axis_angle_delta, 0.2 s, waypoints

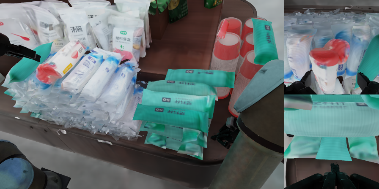R 459 -259 53, 1 67 -74, 100 -2 -1, 1. L 370 454 537, 49 2 -87, -1 100 2, 88. Camera -18 -220 965, 55 33 -77, 33 -93 -17

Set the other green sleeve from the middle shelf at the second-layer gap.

right position: 0.0 -5.4 4.4; gripper: 4.2
left gripper: 8.8
